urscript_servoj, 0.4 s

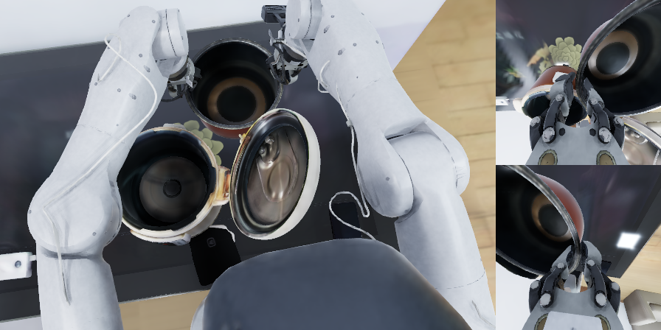R joints 29 -99 -88 -32 101 6 68, 613 -108 289, 14 18 -97, 3 -98 -17, 15. L joints -14 -83 8 -35 -15 27 -78, 612 119 290, 16 -5 -99, 2 -100 6, 14. Camera 189 33 1027, 27 -4 -96, -15 -99 0
servoj([0.5023, -1.7240, -1.5324, -0.5558, 1.7627, 0.1079, 1.1831]) # right
rq_move(224) # right
servoj([-0.2393, -1.4494, 0.1415, -0.6026, -0.2584, 0.4670, -1.3531]) # left
rq_move(226) # left

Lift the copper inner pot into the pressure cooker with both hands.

servoj([0.5483, -1.7433, -1.5236, -0.5735, 1.7733, 0.1373, 1.1866]) # right
rq_move(255) # right
servoj([-0.2981, -1.4163, 0.1871, -0.6300, -0.2928, 0.4510, -1.3678]) # left
rq_move(255) # left
